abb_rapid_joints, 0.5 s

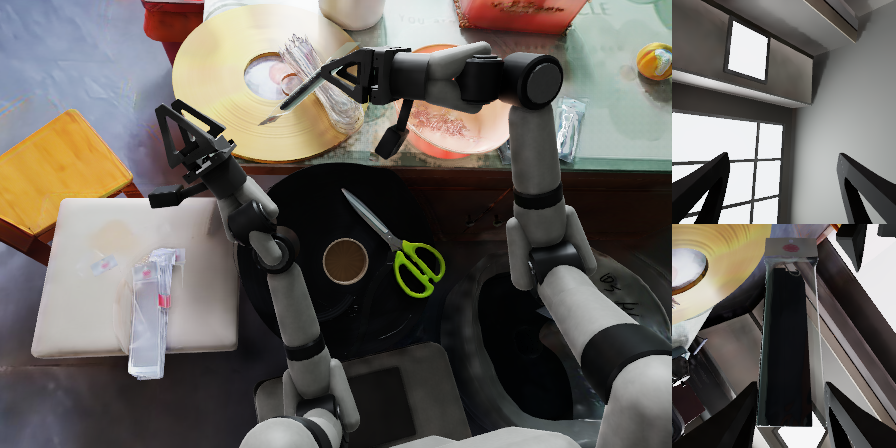R joints -35 11 -2 -108 -72 -70 -43, 550 26 240, 53 75 -40, -50 66 56, 42. L joints 12 -12 -5 -126 92 -19 -12, 546 256 201, 71 46 53, -66 18 73, 68. Camera 150 173 719, 34 -18 -92, -22 -97 11
T_ROB_R: MoveAbsJ [-35.4,11.1,-1.6,-108.4,-72.3,-70.3,-42.9], vmax, fine, tool0;
T_ROB_R: g_MoveTo 42.0;
T_ROB_L: MoveAbsJ [11.5,-11.8,-4.8,-126.4,92.2,-18.7,-11.9], vmax, fine, tool0;
T_ROB_L: g_MoveTo 68.2;

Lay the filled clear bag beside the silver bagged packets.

T_ROB_R: MoveAbsJ [-39.7,26.4,-1.2,-109.0,-54.5,-66.9,-55.5], vmax, fine, tool0;
T_ROB_R: g_MoveTo 28.8;
T_ROB_L: MoveAbsJ [11.5,-11.8,-4.7,-126.4,92.3,-18.6,-11.9], vmax, fine, tool0;
T_ROB_L: g_MoveTo 68.0;
